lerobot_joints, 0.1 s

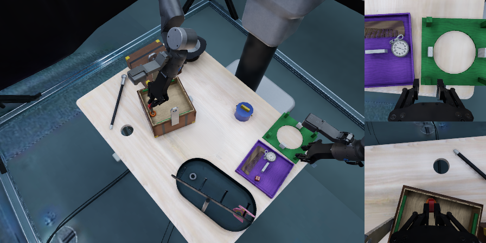R joints 78 23 -101 -92 133 4 -69, 514 -63 138, 53 -4 -85, -8 -100 0, 9. L joints -50 97 92 -99 -22 -11 -50, 230 399 70, 3 -42 -91, -100 -7 0, 32. Camera 731 332 879, -30 -33 -90, -74 67 0
{"right_j1.pos": 78.4, "right_j2.pos": 23.3, "right_j3.pos": -101.2, "right_j4.pos": -91.6, "right_j5.pos": 132.6, "right_j6.pos": 4.2, "right_j7.pos": -69.3, "right_grip.pos": 12, "left_j1.pos": -50.3, "left_j2.pos": 96.9, "left_j3.pos": 92.0, "left_j4.pos": -99.4, "left_j5.pos": -22.1, "left_j6.pos": -10.8, "left_j7.pos": -49.7, "left_grip.pos": 44}

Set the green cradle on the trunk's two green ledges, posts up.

{"right_j1.pos": 78.2, "right_j2.pos": 23.1, "right_j3.pos": -101.2, "right_j4.pos": -91.3, "right_j5.pos": 132.7, "right_j6.pos": 4.0, "right_j7.pos": -69.3, "right_grip.pos": 0, "left_j1.pos": -50.2, "left_j2.pos": 96.9, "left_j3.pos": 92.1, "left_j4.pos": -99.1, "left_j5.pos": -22.0, "left_j6.pos": -11.0, "left_j7.pos": -49.7, "left_grip.pos": 44}
